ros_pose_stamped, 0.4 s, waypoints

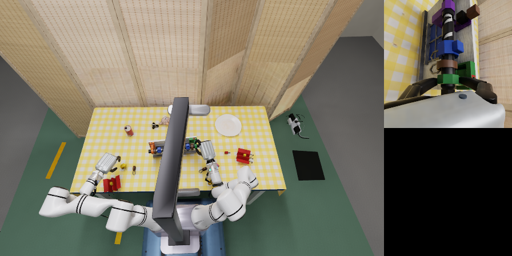R 432 -108 197, 52 62 -59, 71 6 70, 32, tips -7 73 133, -6 127 140, -14 89 85, -32 88 81, -51 93 79. L 331 373 193, 19 -32 -93, 87 -39 31, 33, tips 13 68 134, 16 123 141, 20 86 84, 37 87 77, 56 94 73. Camera -163 -44 1365, 53 -3 -85, -5 -100 1
right_pose: {position: {x: 0.4317, y: -0.1078, z: 0.1967}, orientation: {x: 0.515, y: 0.728, z: 0.451, w: 0.039}}
right_gripper: {position: 0.0321}
right_thumb: {thumb_x: -0.0073, thumb_y: 0.0731, thumb_z: 0.1333}
right_index: {index_x: -0.0056, index_y: 0.1272, index_z: 0.1402}
right_middle: {middle_x: -0.0138, middle_y: 0.0887, middle_z: 0.0853}
right_ring: {ring_x: -0.0319, ring_y: 0.0881, ring_z: 0.0811}
right_little: {little_x: -0.0510, little_y: 0.0932, little_z: 0.0785}
left_pose: {position: {x: 0.3305, y: 0.3729, z: 0.1925}, orientation: {x: 0.833, y: 0.520, z: -0.006, w: 0.190}}
left_gripper: {position: 0.0334}
left_thumb: {thumb_x: 0.0131, thumb_y: 0.0676, thumb_z: 0.1344}
left_index: {index_x: 0.0156, index_y: 0.1235, index_z: 0.1408}
left_middle: {middle_x: 0.0203, middle_y: 0.0865, middle_z: 0.0840}
left_ring: {ring_x: 0.0374, ring_y: 0.0875, ring_z: 0.0772}
left_little: {little_x: 0.0555, little_y: 0.0938, little_z: 0.0725}

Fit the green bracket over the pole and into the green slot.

right_pose: {position: {x: 0.4310, y: -0.0982, z: 0.1964}, orientation: {x: 0.513, y: 0.728, z: 0.453, w: 0.042}}
right_gripper: {position: 0.0000}
right_thumb: {thumb_x: -0.0073, thumb_y: 0.0728, thumb_z: 0.1334}
right_index: {index_x: -0.0056, index_y: 0.1270, index_z: 0.1402}
right_middle: {middle_x: -0.0139, middle_y: 0.0887, middle_z: 0.0854}
left_pose: {position: {x: 0.3306, y: 0.3728, z: 0.1927}, orientation: {x: 0.833, y: 0.520, z: -0.006, w: 0.191}}
left_gripper: {position: 0.0370}
left_thumb: {thumb_x: 0.0131, thumb_y: 0.0678, thumb_z: 0.1343}
left_index: {index_x: 0.0156, index_y: 0.1234, index_z: 0.1407}
left_middle: {middle_x: 0.0202, middle_y: 0.0865, middle_z: 0.0839}
